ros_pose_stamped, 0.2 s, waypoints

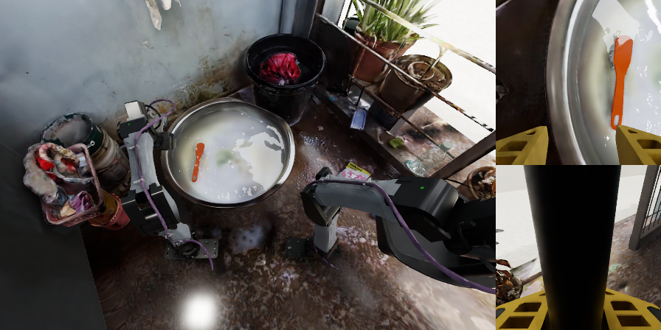R -124 -490 577, -19 -98 -10, -98 19 1, 22. L 344 328 233, 45 1 -89, 0 -100 -1, 43. Camera -171 1 958, 50 1 -87, 0 -100 -2
right_pose: {position: {x: -0.1245, y: -0.4902, z: 0.5769}, orientation: {x: 0.472, y: -0.570, z: 0.426, w: 0.520}}
right_gripper: {position: 0.0224}
left_pose: {position: {x: 0.3443, y: 0.3279, z: 0.2327}, orientation: {x: -0.973, y: 0.000, z: -0.233, w: 0.003}}
left_gripper: {position: 0.0431}

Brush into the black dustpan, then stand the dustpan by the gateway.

right_pose: {position: {x: -0.1801, y: -0.4791, z: 0.6036}, orientation: {x: 0.347, y: -0.617, z: 0.349, w: 0.614}}
right_gripper: {position: 0.0000}
left_pose: {position: {x: 0.3444, y: 0.3279, z: 0.2325}, orientation: {x: -0.973, y: 0.000, z: -0.233, w: 0.003}}
left_gripper: {position: 0.0446}
